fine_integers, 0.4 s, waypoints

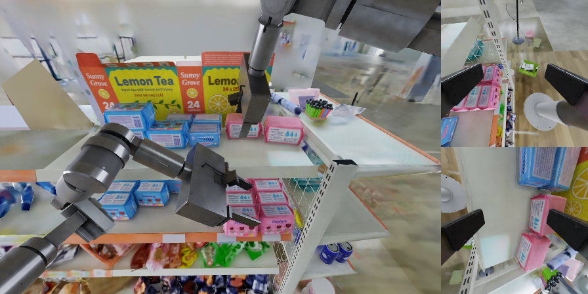R 568 -67 491, 40 10 -91, 92 3 40, 93. L 342 -69 384, 5 -79 -61, -100 -1 -8, 93. Base. Head 0 33. Camera 55 0 733, 84 0 -55, 0 -100 0
56821,-6723,49140,19787,20801,5152,9337,34242,-6927,38377,16696,-17187,9029,9319,0,0,0,3,5765

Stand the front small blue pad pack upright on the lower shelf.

56818,-6720,49141,19773,20840,5146,9395,34243,-6934,38400,16688,-17186,9036,9326,344,1863,0,0,5760
